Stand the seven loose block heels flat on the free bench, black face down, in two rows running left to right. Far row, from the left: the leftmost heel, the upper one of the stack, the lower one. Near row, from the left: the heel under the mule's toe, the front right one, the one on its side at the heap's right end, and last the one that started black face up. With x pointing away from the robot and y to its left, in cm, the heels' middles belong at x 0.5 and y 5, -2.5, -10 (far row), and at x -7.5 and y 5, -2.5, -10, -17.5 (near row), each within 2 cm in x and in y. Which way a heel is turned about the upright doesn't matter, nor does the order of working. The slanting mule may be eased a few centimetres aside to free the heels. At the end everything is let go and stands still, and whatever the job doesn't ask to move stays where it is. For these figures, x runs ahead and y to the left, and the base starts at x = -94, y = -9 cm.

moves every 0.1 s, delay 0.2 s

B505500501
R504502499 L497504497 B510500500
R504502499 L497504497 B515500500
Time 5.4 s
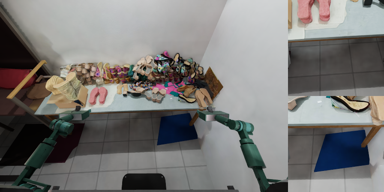C550 R616695375499570572600499502080e620643250 L386695375501569572600499500080e383642251 E500550

R502501499 L498502498 B518500501
R502501499 L498502498 B519501501
R503502499 L498503497 B519501500
R502501499 L499502498 B519501500
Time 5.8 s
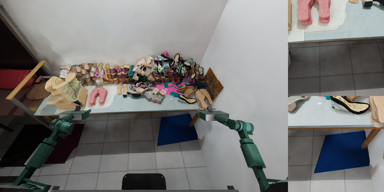C550 R613697375499570572600499503080e619644251 L384696375501569572600499500080e382644249 E500550

B519501500
B519501500
B519501501
B519501501
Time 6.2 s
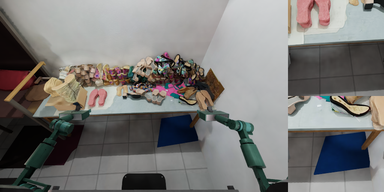C550 R615694376499570572600499503080e620641251 L385693376501569572600499500080e383640250 E500550

B519501500
B519501500
B519501501
B519501501
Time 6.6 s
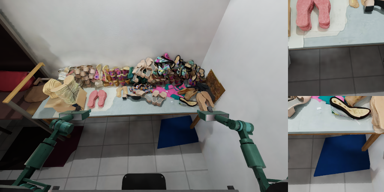C550 R615694374499570572600499502080e619641250 L385693377502569572600499499080e382640251 E500550

B519501500
B519501500
B519501500
B519501500
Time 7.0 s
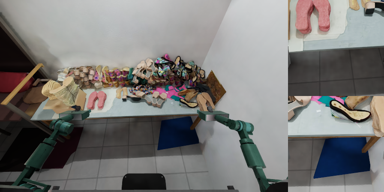C550 R615694375499570572600499503080e620641251 L386694375501569572600499500080e383641250 E500550

B519501501
B519502501
B519502500
B519502500
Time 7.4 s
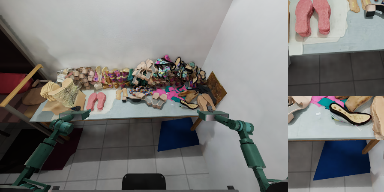C550 R616693370499570572600499502080e620640245 L387692372502569572600499499080e383640247 E500550

B519501501
B519501501
B519501501
B519501500
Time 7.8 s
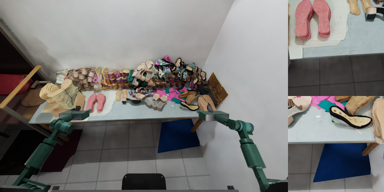C550 R614693375499570572600499503080e619640251 L385693375501569572600499500080e382640250 E500550

B519501500
B519501500
B519501500
B519501501
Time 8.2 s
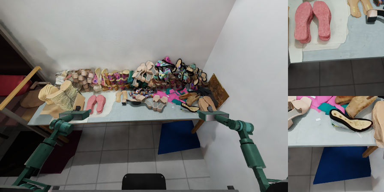C550 R617696375499570572600499502080e622643250 L388695376501569572600499499080e385643251 E500550

B519501501
B519501500
B519502500
B519502501
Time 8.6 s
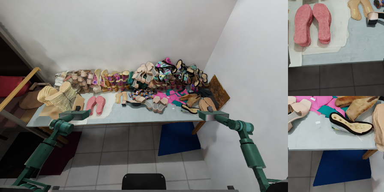C551 R618696370499570572600499503080e623643246 L388695370501569572600499500080e386643245 E500550

B519502501
B519501500
B519501500
B519501500
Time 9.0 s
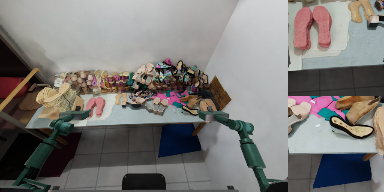C551 R614696373499570572600499502080e619643249 L385695375501569572600499499080e382643249 E500550

B519501500
B519501501
B519501501
B519501500
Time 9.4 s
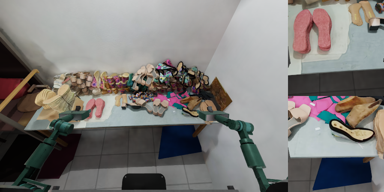C551 R616696374499570572600499503080e622643249 L387695374501569572600499500080e385643248 E500550

B519501500
B519501501
B519501501
B519502501
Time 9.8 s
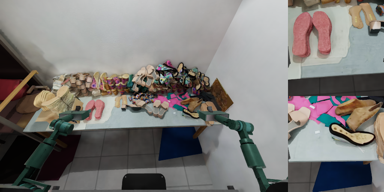C551 R614695372500570572600499501080e617642248 L384695375502569572600499499080e380642250 E500550

B519502500
B519502500
B519501500
B519501500
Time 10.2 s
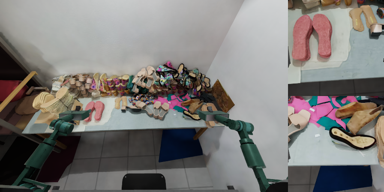C551 R613695374499570572600499503080e618642250 L384694374501569572600499500080e381642249 E500550

B519501501
B519501501
B519501500
B519501500
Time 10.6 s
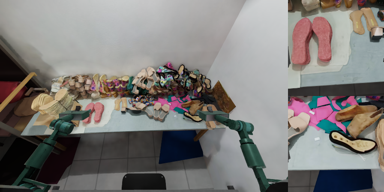C550 R613695374499570572600499503080e618642250 L384694374501569572600499500080e381641249 E500550

B519501501
B519501501
B519501500
B519501500
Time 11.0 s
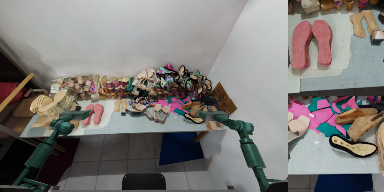C551 R615696375499570572600499502080e619643250 L386695376501569572600499499080e383642251 E500550

B519501500
B519502500
B519502501
B519502501
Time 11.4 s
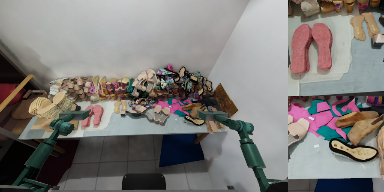C551 R616695371499570572600499502080e620642246 L387694372501569572600499499080e383642247 E500550

B519501501
B519501500
B519501500
B519501501
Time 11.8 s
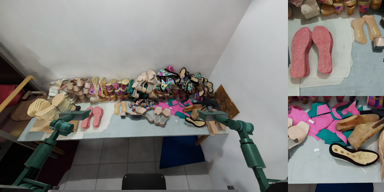C552 R618699372499570572600499502080e622646248 L388698373501569572600499500080e386645247 E500550

B519501501
B519501500
B519501500
B519501500
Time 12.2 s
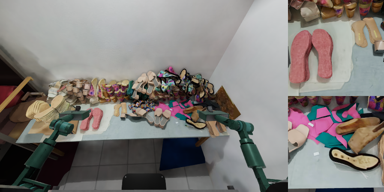C550 R612696373500570572600499502080e616643249 L383695376502569572600499499080e379643251 E500550

B519501500
B519501501
B519502501
B519502500
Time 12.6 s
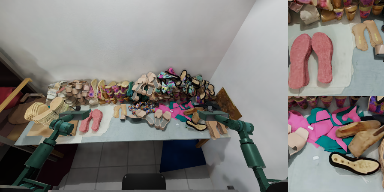C550 R614696375499570572600499502080e619643250 L385695376501569572600499499080e382643250 E500550

B519502500
B519501501
B519501501
B519501500
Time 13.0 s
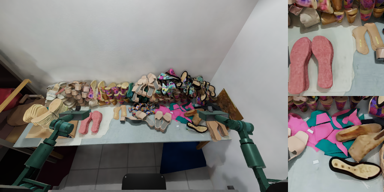C551 R617695371499570572600499503080e623642247 L388695371501569572600499500080e386642246 E500550

B519501500
B519501501
B519501501
B519501500
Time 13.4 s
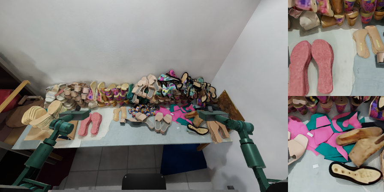C551 R615696373499570572600499502080e620643248 L386695374501569572600499500080e383643248 E500550

B519501500
B519501500
B519501501
B519502501
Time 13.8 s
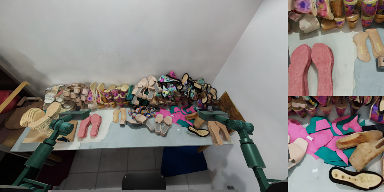C550 R617694373499570572600499502080e621641249 L388694375501569572600499499080e385641249 E500550

B519502501
B519502501
B519501500
B519501500
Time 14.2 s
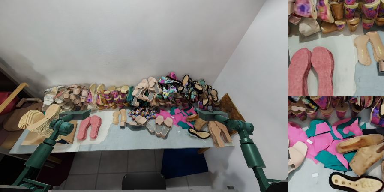C550 R613693375498570572600499503080e619640251 L383692374500569572600499501080e382640249 E500550

B519501500
B519501500
B519501500
B519501501
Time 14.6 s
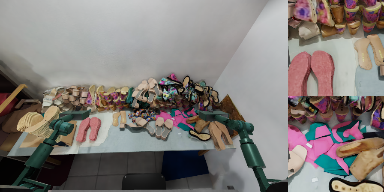C550 R613697376499570572600499503080e619644252 L384696376501569572600499500080e382643251 E500550

B519501501
B519501501
B519501500
B519501500
